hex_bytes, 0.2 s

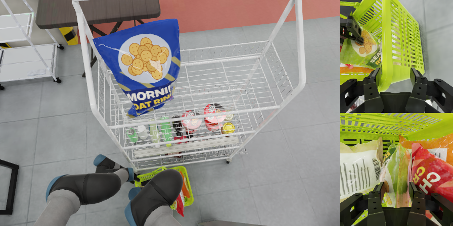R -35 1472 124, 50 86 10, 84 -51 17, 42. L -222 1489 201, 69 65 -33, -71 70 -11, 50. Camera 1651, 0 91 42, 100 -1 0

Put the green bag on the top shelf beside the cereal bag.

7FA7FE8118008008007FD800800800800800800698
